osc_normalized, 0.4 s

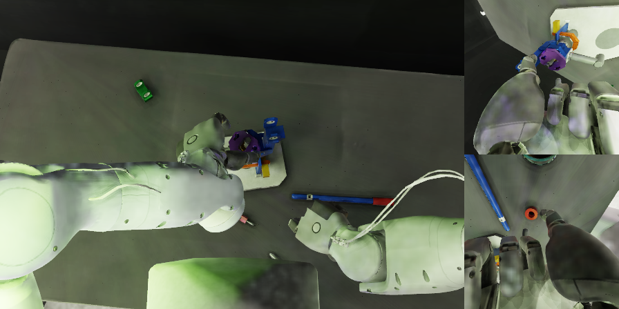R 302 -173 51, 16 -20 -97, -77 -64 1, 44, tips -54 -63 201, -52 -117 200, -29 -73 101, -9 -77 96, 10 -85 87. L 451 -10 187, 15 -45 -88, 73 65 -21, 72, tips -55 55 199, -54 141 198, -23 80 98, -2 81 92, 15 86 84. Camera 175 2 1053, 28 0 -96, 0 -100 0

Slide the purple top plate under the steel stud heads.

[0.000, 0.000, 0.000, 0.000, 0.000, 0.000, 0.01, 0.000, 0.000, 0.000, 0.000, 0.000, 0.000, 0.000, 0.000, 0.000, 0.000, 0.000, 0.000, 0.000, 0.000, 0.000, -0.028, 0.001, -0.092, -0.100, 0.041, 0.187, -0.63, -0.003, -0.008, -0.001, -0.004, 0.010, -0.001, 0.000, 0.000, 0.000, 0.000, 0.000, 0.000, 0.000, 0.000, 0.000]
